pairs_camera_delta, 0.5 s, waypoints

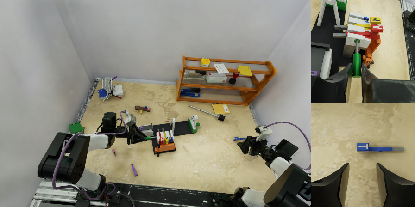R 472 211 805, -19 -36 91, 98 -8 17, 46. L -55 174 775, 98 4 17, 12 56 -82, 14. Camera 819, 2 -62 -79

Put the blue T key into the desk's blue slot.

R: position x=+0 y=-11 z=+18 rotation rx=+0.2 ry=-0.1 rz=-0.6 grip=+1 | L: position x=+8 y=-5 z=-6 rotation rx=+5.5 ry=-0.1 rz=+0.4 grip=-14
